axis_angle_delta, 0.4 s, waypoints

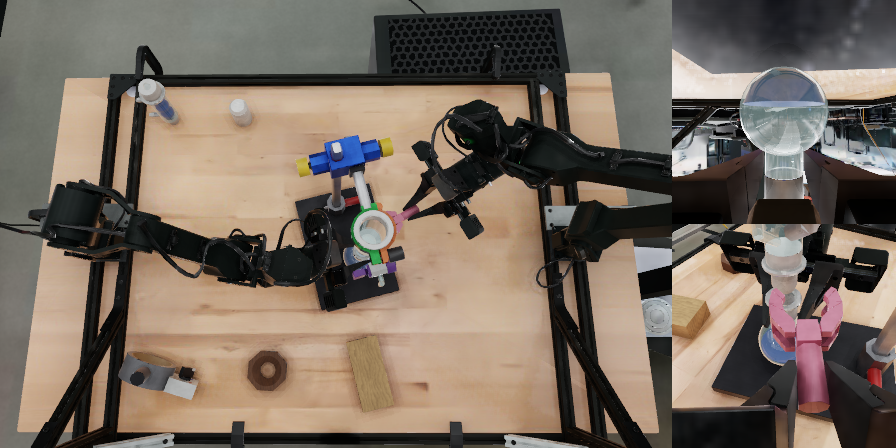R 33 -129 164, -40 75 -53, 87 49 4, 13. L -29 -46 97, 22 -90 -37, 97 23 3, 28. Camera -160 -3 949, 21 1 -98, 0 -100 -1

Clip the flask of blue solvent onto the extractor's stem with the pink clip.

right position: -0.8 0.0 0.3; rotation: 0.40 0.15 0.90 1.4; gripper: 0.0
left position: 0.2 -0.2 0.5; rotation: -0.19 -0.25 0.95 0.9; gripper: 0.0
